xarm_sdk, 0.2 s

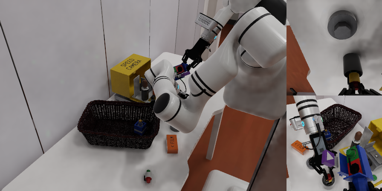R 291 -153 186, 34 55 -77, 90 -44 9, 28. L 264 -66 84, -1 -70 -71, 100 -2 1, 12. Camera -50 783 731, 42 -70 -58, -86 -51 0
right.set_servo_cartesian([290.9, -153.2, 185.9, 173.5, -39.6, 68.3])
right.set_gripper_position(383)
left.set_servo_cartesian([263.8, -66.1, 84.1, 179.5, 44.6, 88.4])
left.set_gripper_position(171)

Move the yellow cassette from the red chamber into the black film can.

right.set_servo_cartesian([291.0, -153.0, 186.1, 173.5, -39.6, 68.3])
right.set_gripper_position(0)
left.set_servo_cartesian([262.7, -66.8, 81.0, 179.7, 44.7, 88.5])
left.set_gripper_position(0)
